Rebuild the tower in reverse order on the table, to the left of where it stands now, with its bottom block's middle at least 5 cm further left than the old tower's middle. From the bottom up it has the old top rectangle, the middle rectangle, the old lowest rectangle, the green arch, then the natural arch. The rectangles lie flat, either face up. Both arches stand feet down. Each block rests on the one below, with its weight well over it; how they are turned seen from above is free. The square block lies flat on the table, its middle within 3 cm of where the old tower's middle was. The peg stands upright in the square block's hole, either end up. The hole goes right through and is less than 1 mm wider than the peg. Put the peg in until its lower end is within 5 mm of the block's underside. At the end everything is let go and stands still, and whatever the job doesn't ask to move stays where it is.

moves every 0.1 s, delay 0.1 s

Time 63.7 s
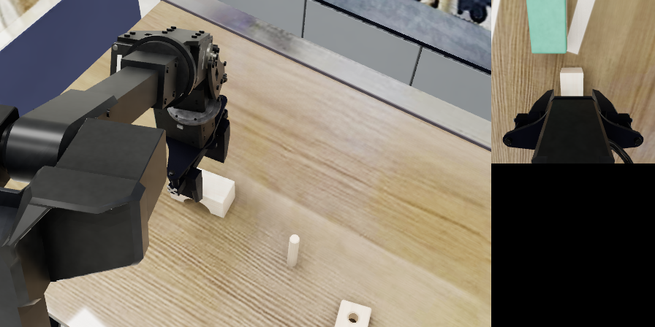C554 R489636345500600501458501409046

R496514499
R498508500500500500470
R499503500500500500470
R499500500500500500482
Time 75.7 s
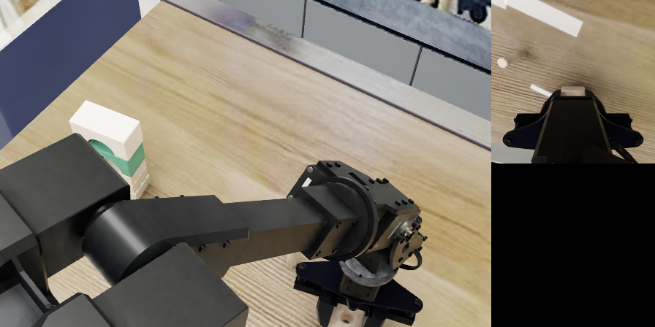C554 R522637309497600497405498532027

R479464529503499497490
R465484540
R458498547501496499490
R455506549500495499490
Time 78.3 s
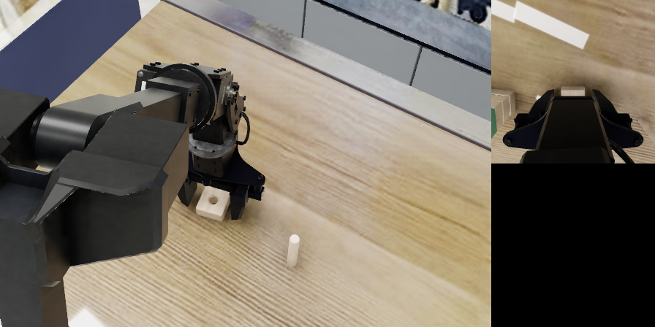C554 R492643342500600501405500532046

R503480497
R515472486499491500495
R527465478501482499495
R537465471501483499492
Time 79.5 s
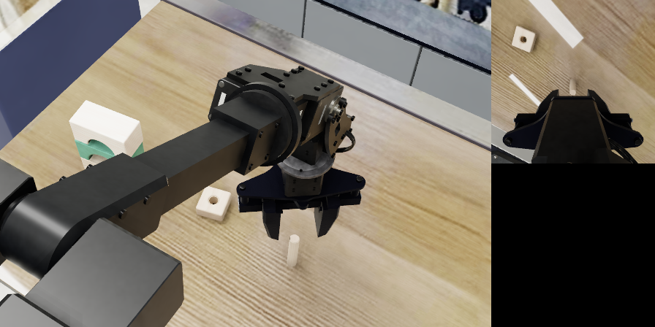C554 R511629326501600502400501492034

R499504499
hold
hold
R499505500
R499509500
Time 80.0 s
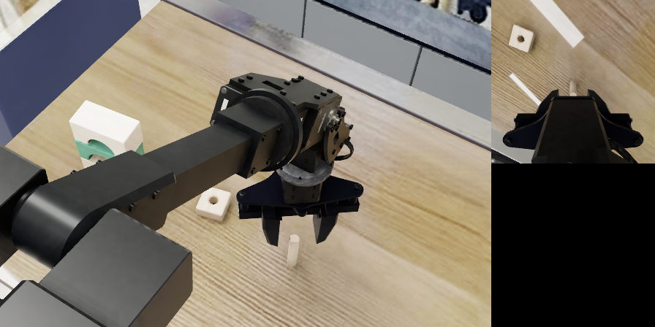C554 R510631326501600501400501492034

R497513500
R498514500
R498512500
R498510500
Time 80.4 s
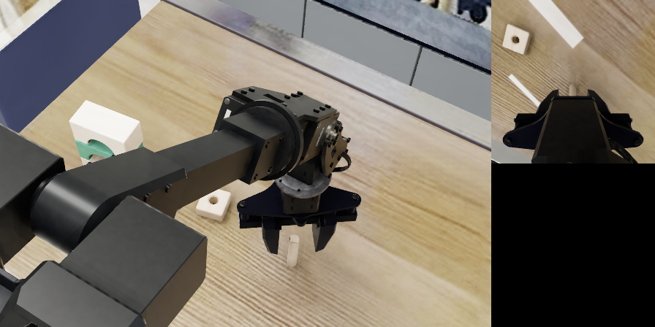C554 R511635326501600501400501493034

R499506500500500501465
R499502501500500501465
R499500500500499500480
R500500500500500500492
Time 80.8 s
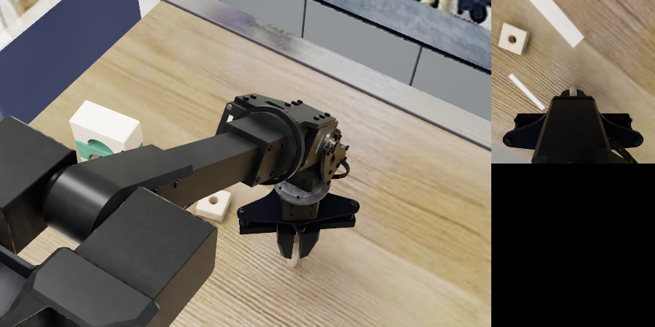C554 R511637326500600501400501493008

R500500500500500500492
R499500500500499500492
R497492502499500500492
R496484503
R483475511494499499492
R472468519490499498492
R467466526490496497492
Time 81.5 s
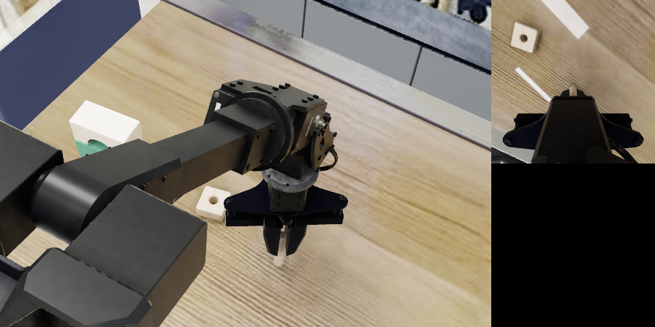C554 R507635326498600494400497496008

R465468525490496498492
R472479521493497498492
R480491519496497498492
R489500513497498499492
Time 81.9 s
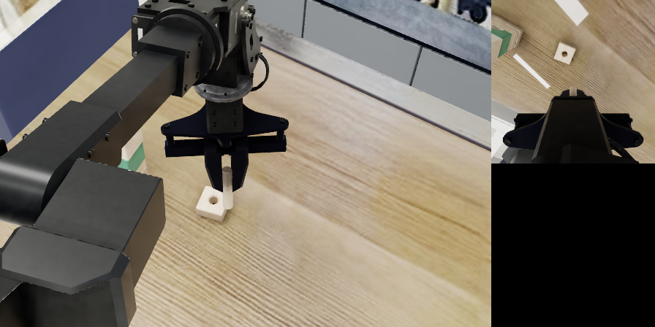C554 R495622335501598483400500494008

R495504511
R498502506
R499500503
R500498502
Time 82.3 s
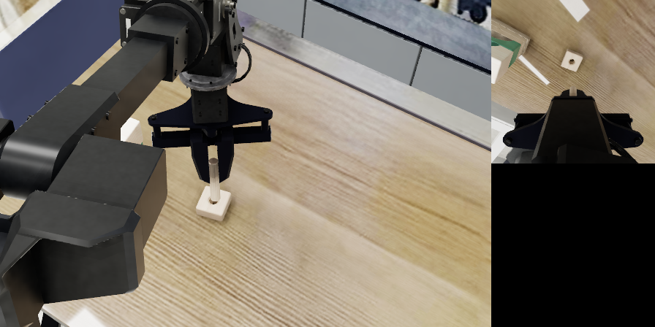C554 R492624337502598480400500492008

R501497502
R500497503
R500498502
R500498502
R500498502
R501497502
R500498501
R500498501
R500498502
R500498502
R500505505
R500512507
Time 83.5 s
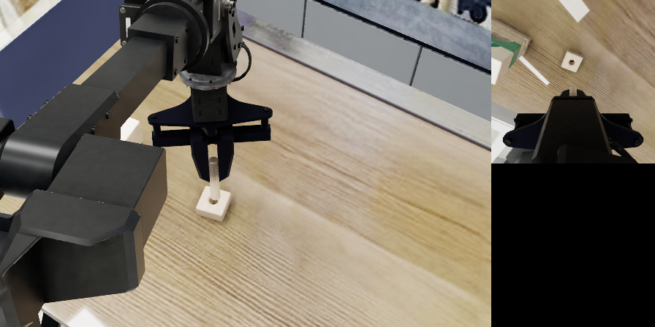C554 R492624338502598480400500492008

R499517509
R499519511
R499515510
R498510509
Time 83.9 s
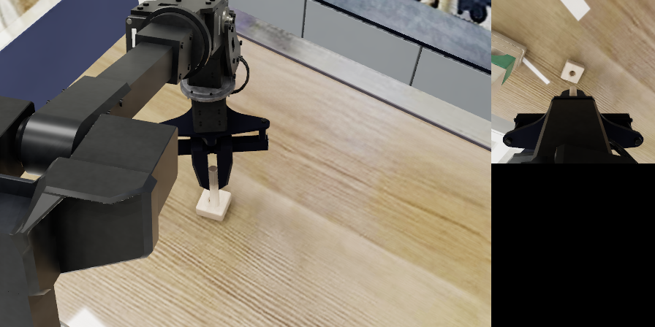C554 R492630340501598479400500493008

R499506508
R499505508
R500503508
R499502509
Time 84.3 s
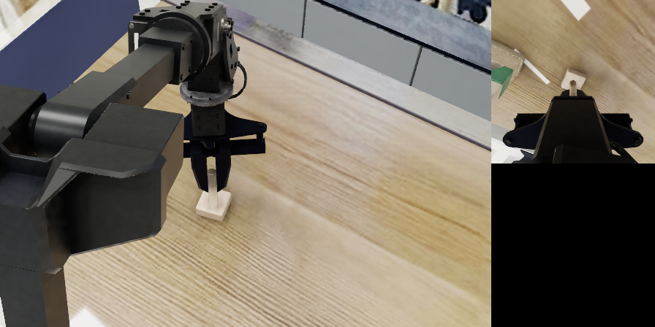C554 R491634342502598479400500492008

R499501508
R499501507
R500500505502500500492
R500499503505500500492
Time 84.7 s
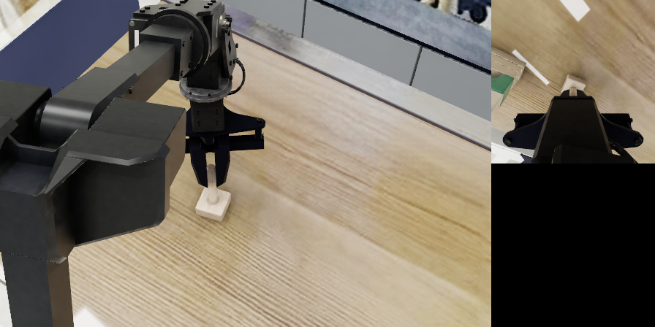C554 R491635344502598479400500492008

R500498501508500500492
R501497500510500500492
R501498498510500501492
R499498498509500502492
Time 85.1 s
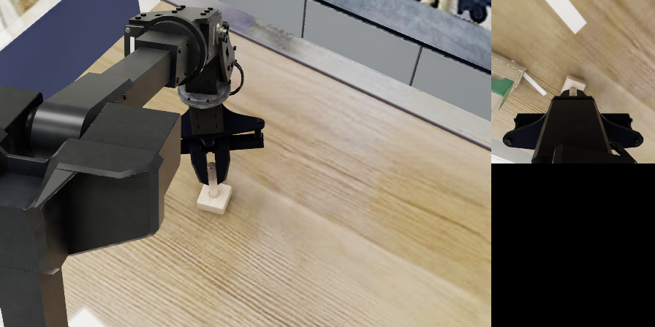C554 R491635345503599489400502491008

R499499497507500502492
R500498498507500501492
R501500499505501501492
R501502500
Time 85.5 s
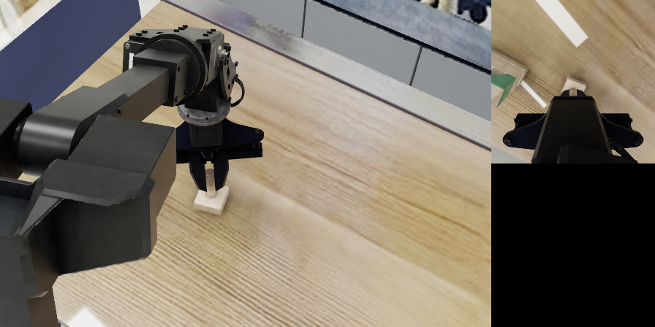C554 R491636344501600498400501490008

R501504500
R500504500
hold
hold
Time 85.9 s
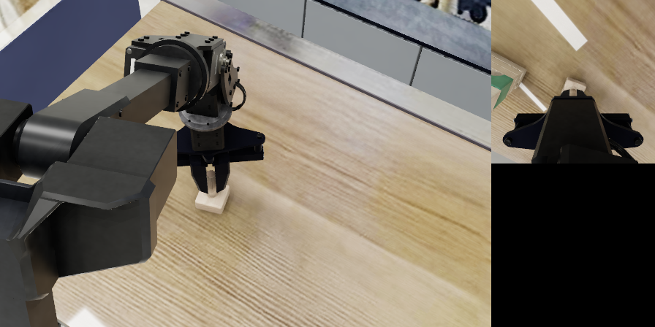C554 R491637344501600500400501491008

hold
hold
hold
hold
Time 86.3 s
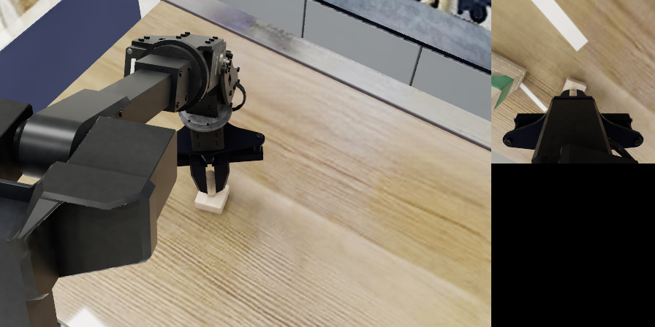C554 R491637344501600500400501491008

R501500500500500500523
R500499500500500500523
R500499500500500500517
R500499500
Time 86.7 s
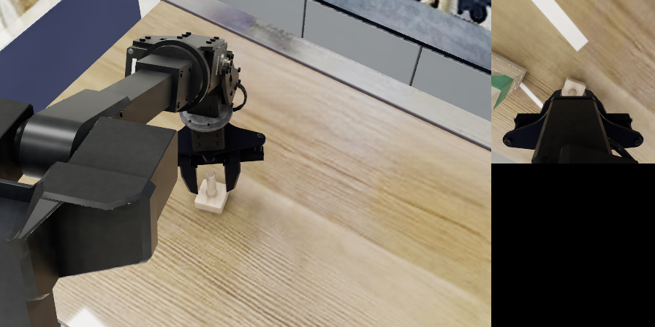C554 R491637344500600500400500491028

R500498500
R500497500
R500488500
R500479500
R503465499
